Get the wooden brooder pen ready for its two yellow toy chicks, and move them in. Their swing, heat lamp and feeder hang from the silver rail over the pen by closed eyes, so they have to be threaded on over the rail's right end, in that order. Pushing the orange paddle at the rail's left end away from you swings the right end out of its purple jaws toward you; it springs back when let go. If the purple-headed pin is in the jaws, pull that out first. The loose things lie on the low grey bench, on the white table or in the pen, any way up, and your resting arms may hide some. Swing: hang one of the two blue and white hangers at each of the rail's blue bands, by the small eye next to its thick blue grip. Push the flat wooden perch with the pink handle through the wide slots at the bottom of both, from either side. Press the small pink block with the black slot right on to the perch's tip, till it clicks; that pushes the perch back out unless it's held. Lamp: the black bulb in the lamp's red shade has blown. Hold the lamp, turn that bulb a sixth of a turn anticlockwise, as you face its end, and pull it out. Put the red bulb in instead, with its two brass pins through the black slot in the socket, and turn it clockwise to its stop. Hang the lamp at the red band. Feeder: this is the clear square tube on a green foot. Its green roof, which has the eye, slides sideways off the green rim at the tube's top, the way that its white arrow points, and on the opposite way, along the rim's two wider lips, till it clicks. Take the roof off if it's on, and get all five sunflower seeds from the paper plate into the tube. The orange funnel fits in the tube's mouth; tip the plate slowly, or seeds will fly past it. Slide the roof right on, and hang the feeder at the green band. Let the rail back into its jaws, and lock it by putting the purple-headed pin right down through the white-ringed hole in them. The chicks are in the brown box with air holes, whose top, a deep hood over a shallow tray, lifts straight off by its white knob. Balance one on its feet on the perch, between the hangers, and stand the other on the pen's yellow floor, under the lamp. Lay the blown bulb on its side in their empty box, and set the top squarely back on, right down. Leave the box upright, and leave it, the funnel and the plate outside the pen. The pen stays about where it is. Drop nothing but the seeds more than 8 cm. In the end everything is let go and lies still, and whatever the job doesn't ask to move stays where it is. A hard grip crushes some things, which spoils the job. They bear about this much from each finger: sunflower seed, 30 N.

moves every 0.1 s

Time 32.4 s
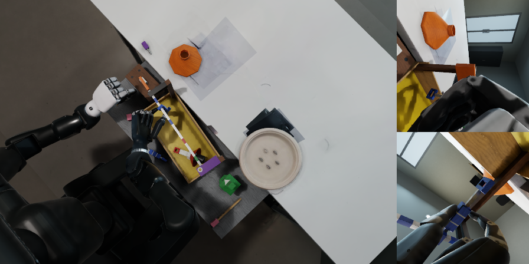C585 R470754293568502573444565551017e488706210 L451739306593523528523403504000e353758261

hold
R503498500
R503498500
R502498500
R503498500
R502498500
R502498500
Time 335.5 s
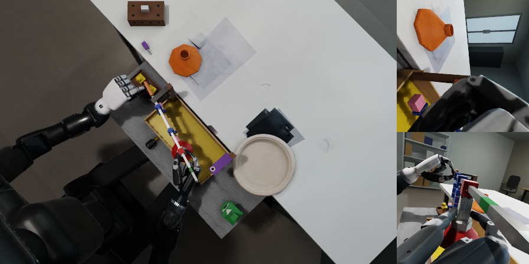C585 R486751257466490593593480532020e461760149 L458740308593523528523403504000e361759263

R500500500500500500519
R501499500501501500510
hold
hold
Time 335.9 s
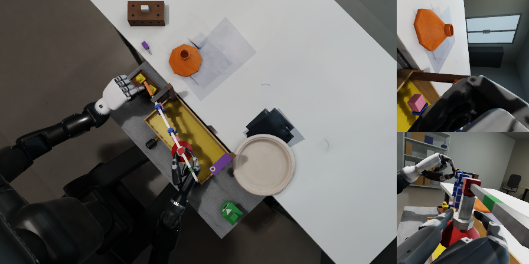C585 R486751257466490593593480532031e461760149 L458740308593523528523403504000e361759263

hold
hold
hold
hold
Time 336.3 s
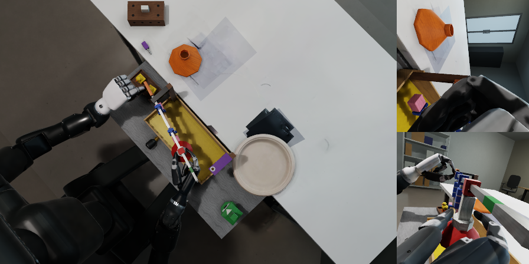C585 R486751257466489593593480532031e461760148 L458740308593523528523403504000e361759263

hold
R503499492
R505498485
R507500479500499499500
R508503477
